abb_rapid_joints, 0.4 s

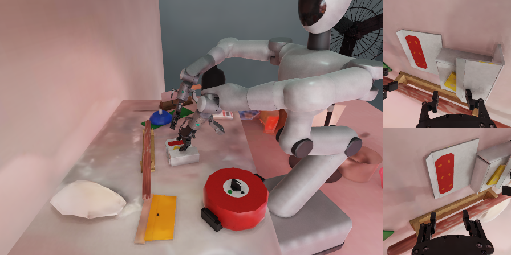R joints 84 54 -101 -82 -41 -32 26, 563 -216 86, 45 34 -82, 6 91 41, 48. L joints -92 9 114 -64 20 -23 -31, 565 -60 82, 34 -41 -85, 8 91 -41, 49. Camera 762 745 646, -25 -82 -51, -95 30 -1
T_ROB_R: MoveAbsJ [83.9,53.9,-100.6,-82.5,-41.1,-32.3,26.0], vmax, fine, tool0;
T_ROB_R: g_MoveTo 47.8;
T_ROB_L: MoveAbsJ [-91.8,8.9,114.1,-63.7,20.3,-22.8,-30.6], vmax, fine, tool0;
T_ROB_L: g_MoveTo 49.1;

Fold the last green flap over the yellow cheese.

T_ROB_R: g_MoveTo 48.5;
T_ROB_L: MoveAbsJ [-91.1,8.6,114.2,-63.2,20.9,-22.4,-30.2], vmax, fine, tool0;
T_ROB_L: g_MoveTo 48.4;
